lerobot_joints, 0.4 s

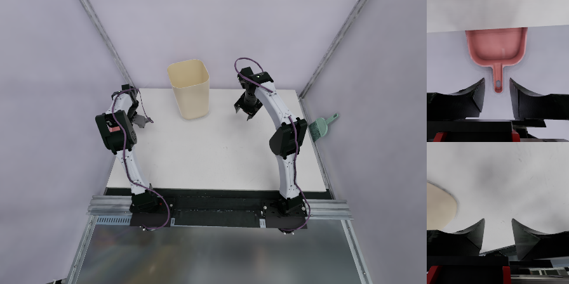R joints 22 130 136 -81 10 60, 436 -126 161, 29 -8 -95, -62 -78 -13, 62. L joints 17 130 108 -57 -37 112, 429 574 111, -2 64 -77, -100 1 4, 58. Camera -121 12 835, 50 2 -87, 2 -100 -1
{"right_j1.pos": 22.5, "right_j2.pos": 130.5, "right_j3.pos": 135.7, "right_j4.pos": -81.3, "right_j5.pos": 10.1, "right_j6.pos": 60.5, "right_grip.pos": 65, "left_j1.pos": 17.1, "left_j2.pos": 129.7, "left_j3.pos": 107.8, "left_j4.pos": -56.7, "left_j5.pos": -37.4, "left_j6.pos": 112.3, "left_grip.pos": 60}

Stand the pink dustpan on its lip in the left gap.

{"right_j1.pos": 22.5, "right_j2.pos": 130.5, "right_j3.pos": 135.7, "right_j4.pos": -81.3, "right_j5.pos": 10.1, "right_j6.pos": 60.5, "right_grip.pos": 65, "left_j1.pos": 12.7, "left_j2.pos": 126.9, "left_j3.pos": 109.6, "left_j4.pos": -63.9, "left_j5.pos": -38.6, "left_j6.pos": 106.0, "left_grip.pos": 59}
